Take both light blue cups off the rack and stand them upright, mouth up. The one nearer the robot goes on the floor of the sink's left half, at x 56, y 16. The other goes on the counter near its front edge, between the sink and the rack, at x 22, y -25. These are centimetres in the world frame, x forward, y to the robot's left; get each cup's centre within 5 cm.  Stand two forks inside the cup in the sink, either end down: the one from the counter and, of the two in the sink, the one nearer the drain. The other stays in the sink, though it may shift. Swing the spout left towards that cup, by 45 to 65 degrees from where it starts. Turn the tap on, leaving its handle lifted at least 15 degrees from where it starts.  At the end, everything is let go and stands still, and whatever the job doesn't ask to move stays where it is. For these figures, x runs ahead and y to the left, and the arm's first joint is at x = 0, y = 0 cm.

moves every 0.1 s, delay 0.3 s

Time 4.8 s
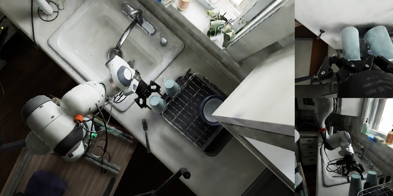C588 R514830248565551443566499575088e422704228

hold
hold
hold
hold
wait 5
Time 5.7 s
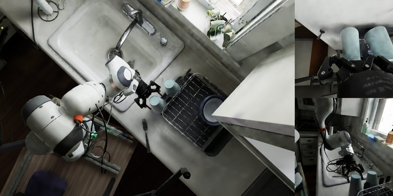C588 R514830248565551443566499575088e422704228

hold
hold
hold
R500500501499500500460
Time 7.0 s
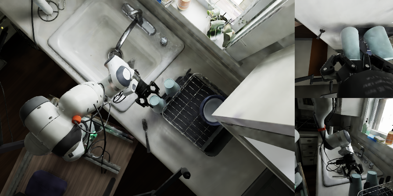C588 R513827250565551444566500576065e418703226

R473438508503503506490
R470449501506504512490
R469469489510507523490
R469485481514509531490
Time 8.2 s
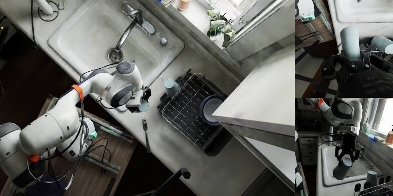C588 R491808242505593464570523568065e395701204

R465537484529504539490
R466539483529504539490
R474540481529505535490
R482541479528507531490
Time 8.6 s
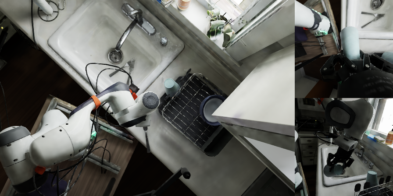C588 R479817235467594493561527574065e401701202

R498543476526510522490
R511546473524512515490
R520548471523515510490
R525549470522516507490
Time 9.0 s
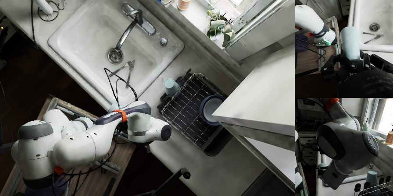C588 R470829228441578522557521579065e417702207

R524547472519515505490
R523545475517513504490
R519536484512509504490
R515528492508506504490
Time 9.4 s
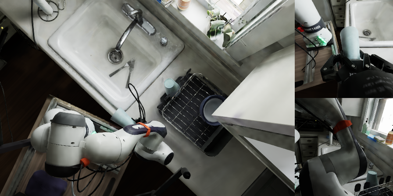C588 R474843219443567547567506574065e437707214

R512519500505503504490
R511511505503502503490
R510505507502503503490
R509502506502503502490
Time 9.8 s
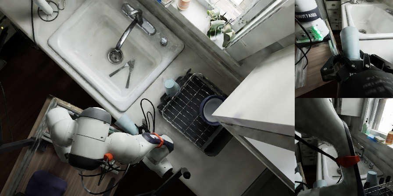C588 R476853214445562556571500570065e451715217

R508501505502504502490
R508501505502504502490
R507501504501504502490
R506501503501503502490
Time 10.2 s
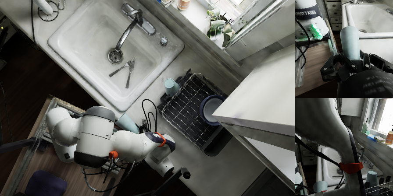C588 R477854214444561556571500571065e454717217

R504501502500502502490
R502501501
hold
hold
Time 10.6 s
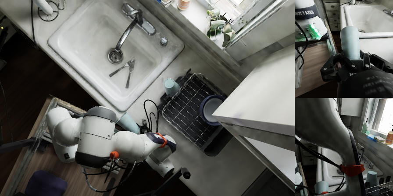C588 R478854215445560558572499569065e455718217

hold
hold
hold
hold
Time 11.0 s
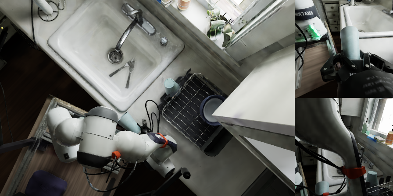C588 R479854215445559558573500569065e456719217

R500499500500500500524
R500499500500500500524
R498488501493500493524
R497477503485500486517
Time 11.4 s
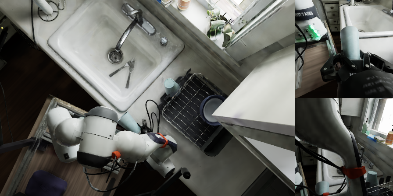C588 R479854215445559558573501568065e456718217

R493466506477498478508
R486456513473496473500
R481453521473490473500
R482453529476485472500
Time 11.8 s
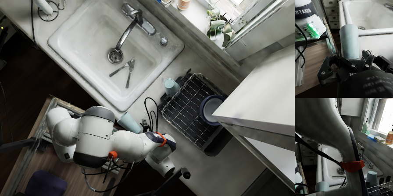C588 R481853213449571549573505568089e446713215

R488455533478476475500
R489461530476470480500
R486472524473465487500
R485481518470463491500
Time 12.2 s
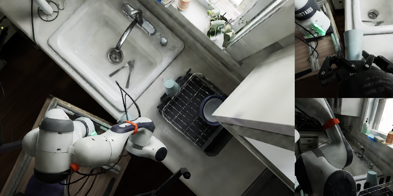C588 R477843216460590517564514576089e419702208

R484485514468462495500
R486485511467462496500
R486486509467462496500
R487487508467461496500
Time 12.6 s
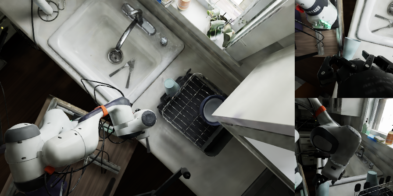C588 R474835224472594479538531587089e402701204

R487491508468461494500
R486496508468460493500
R485499508469460492500
R484501509469460492500
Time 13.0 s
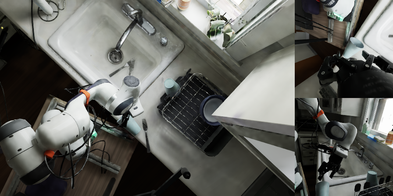C588 R470830228492582443509558581089e401700209

R485503509468460491500
R487505509468460491500
R490512507469462490500
R492519505471464490500
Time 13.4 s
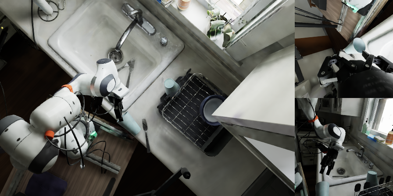C588 R465830232524561424489579560089e403701216

R496521502476471492500
R498522501481477495500
R501516500487486497500
R502509501491491499500
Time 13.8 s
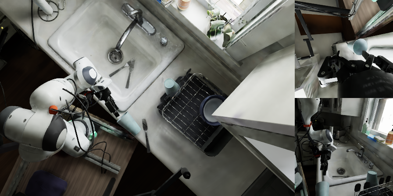C588 R461833233557535426483593531089e408702229

R504503503494495500500
R504499505496496500500
R504498505497496500500
R504498504497496500500
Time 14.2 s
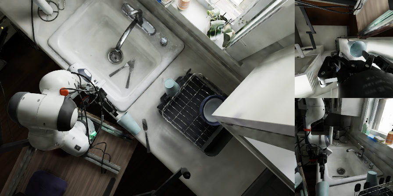C588 R460837232564527428483596522089e414706240

R503499502497496501500
R502500501498498501500
R501500499
hold
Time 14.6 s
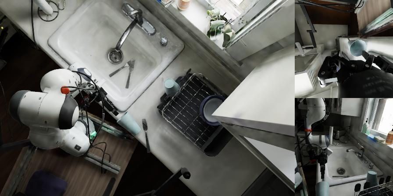C588 R461837234566526430484597520089e414706241

hold
hold
hold
R510504491499499500460
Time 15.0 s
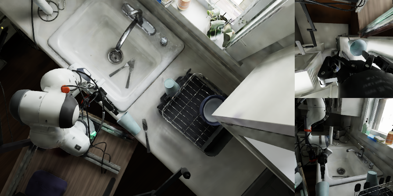C588 R461837234567525430483597519089e415706242

R519508482499498500460
R522510477499498500460
R520513474500499500460
R512513479502500500470
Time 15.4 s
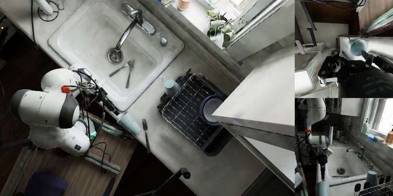C588 R464836233568524431483597517076e416707242

R507512485503501500479
R501510491503501500489
R499508494504501500500
R498508495504501501500
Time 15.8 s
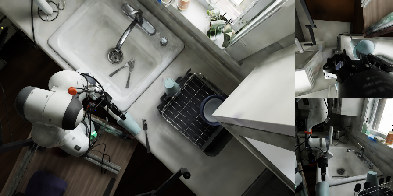C588 R470838227569522431483598514037e419707243

R498507496504502501500
R498507495504502500500
R498506495503502500500
R498505496503501500500
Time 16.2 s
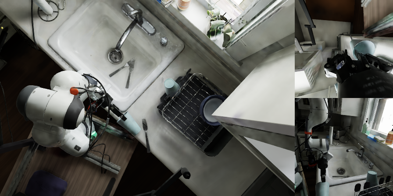C588 R470838227569522431483598514035e419708243

R498504497
R499502499
hold
hold
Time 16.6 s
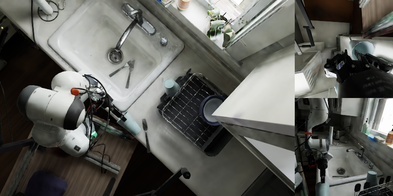C588 R470840225568524431483597517035e420708243

hold
hold
hold
hold
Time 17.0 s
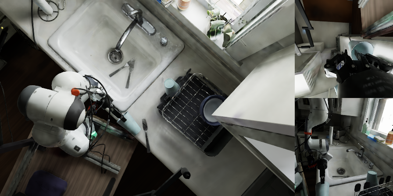C588 R469840225568524431483597517035e420708243

hold
hold
R500499500500500500465
R500498500500500500465
R500498500500500500467
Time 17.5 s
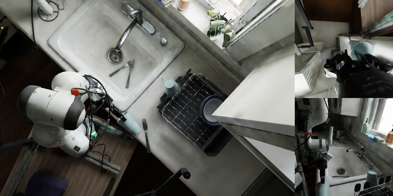C588 R469840226568524431483597517035e420708243

R500498500500500500477
R500498500500500500487
hold
R498488504498499502500
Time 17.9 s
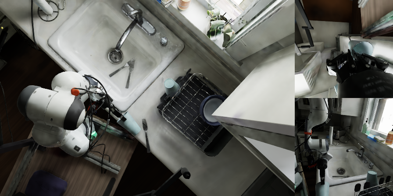C588 R469840226569524431483597517004e420708242

R498478508497497504500
R494467525493490511497
R489459539489484517497
R484455557485476524497
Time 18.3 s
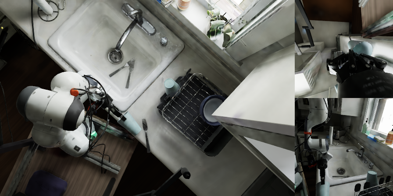C588 R470839227570524432481597516003e417706239

R480454569483471529497
R477454575481468532497
R477455576480467533497
R474461578480466534497
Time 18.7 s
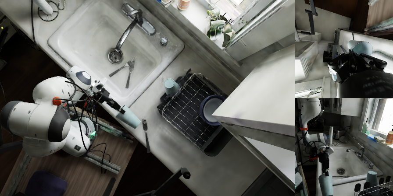C588 R468829242576531443461592497003e405702226

R472467579480465535497
R466482579481464536497
R462494580482464536497
R457506580482463537497
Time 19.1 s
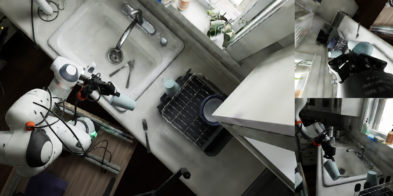C588 R462817265581546463442572462003e394701207

R454514580482463537497
R452519581482463537497
R451522583482463537497
R452526584482464536497
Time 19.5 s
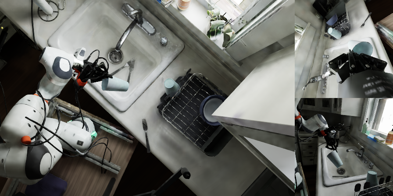C588 R451815288571568484444542429003e395702201

R454528585482465536497
R460536586483468532497
R466544586484470530497
R472554586485474526497
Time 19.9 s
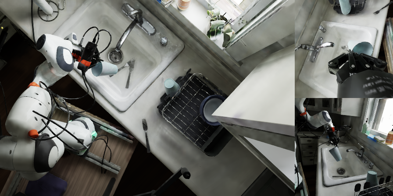C588 R438819309548588495467513407003e401701210

R476562586486477523497
R480568583488480521497
R481572580489482519497
R486576569491485516497
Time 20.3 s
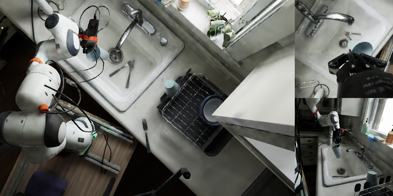C588 R430828331525597494494496400003e407704232

R489579559492489513497
R492583547494492511497
R493585538495495509497
R493583532496496508497
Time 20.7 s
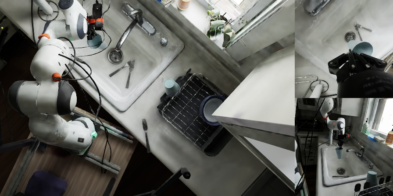C588 R427845349512599490513488402003e412714256

R493581528496497507497
R493568523497498506497
R493558519497499505497
R493543513498499504497
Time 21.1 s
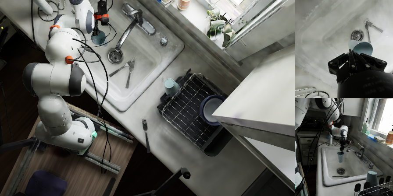C588 R427865357507599487519486403003e417727271

R492532509498500503497
R492524506498500503497
R492520504
R493518502
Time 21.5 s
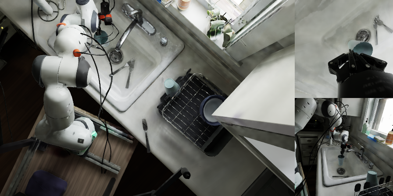C588 R427877361505599486521485403003e419735278

R493517501
R493516500
R492516500
R492516499
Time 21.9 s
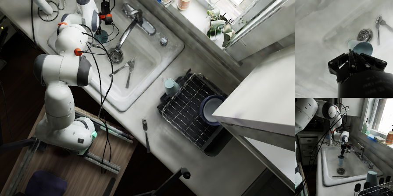C588 R427878362505599486521486403003e419737279

R492516499
R493515499
R495510500
R497505500
R498503499
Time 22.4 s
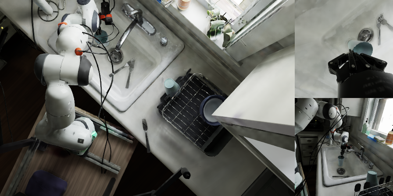C588 R426880362504599485521485403003e419739280

R498503498
R498503498
R498503498
R498503498
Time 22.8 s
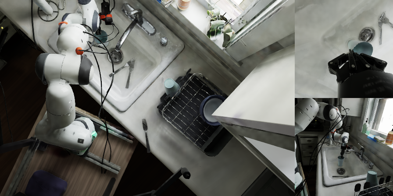C588 R425881362503599485521485404003e419740281

R498503498
R498503498
R499503498
R499503498
R499503498
R499502498500500500528
R499502498500500500528
R500502498500500499526
R502498500501500499516
R504479505502500499507
R505463508
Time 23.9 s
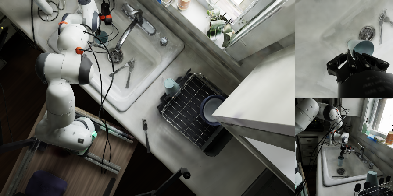C588 R424883361502599483521483404024e419741281

R508443502503502499500
R511428492502503499500
R517417476503506500500
R522411462504508501500
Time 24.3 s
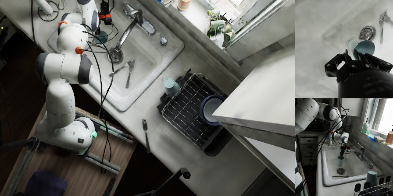C588 R424879364503599486521486403031e419738279

R525409450506509501500
R527410443506509501500
R527411439506510501500
R526414438506511500500
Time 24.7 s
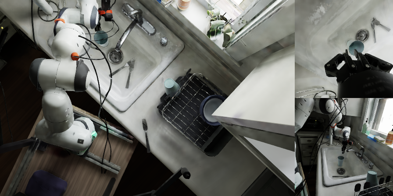C588 R430857362501600491514491401031e418726269

R532419440505514500500
R538425442504517500500
R550437444502523499500
R559448446501527499500
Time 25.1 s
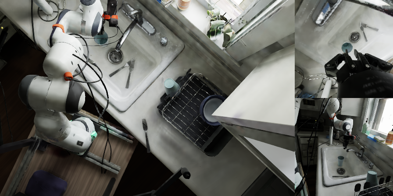C588 R440833350500600498503498400031e417711250

R566469448500530499500
R568486450499531500500
R557512457499526500500
R546530464498520500500
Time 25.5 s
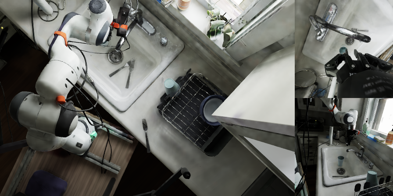C588 R457816338500600501480501402031e415705236

R522540479499513500500
R505544492500508500500
R486534503500509499500
R474521510500511499500
